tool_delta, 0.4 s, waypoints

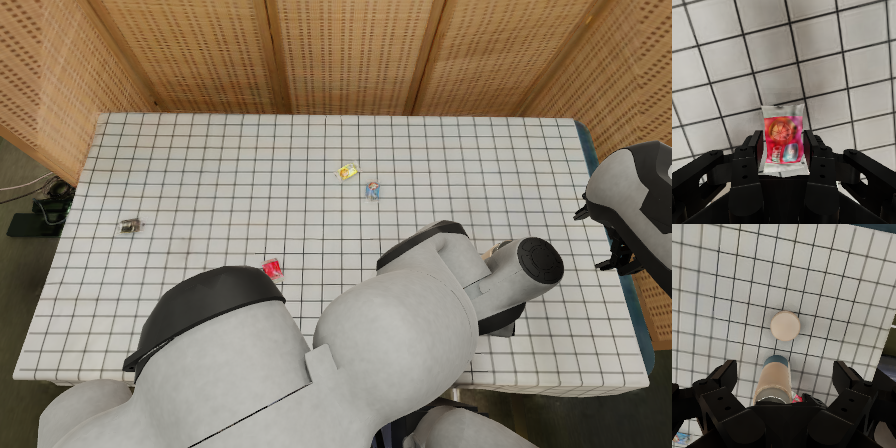R 453 611 214, 0 100 0, 17 0 -99, 85. L 281 810 141, 0 100 0, -98 0 22, 36. Camera 859, 0 93 37, 100 0 0

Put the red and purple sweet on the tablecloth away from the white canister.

R500500500500500500499 L491596494501500450464
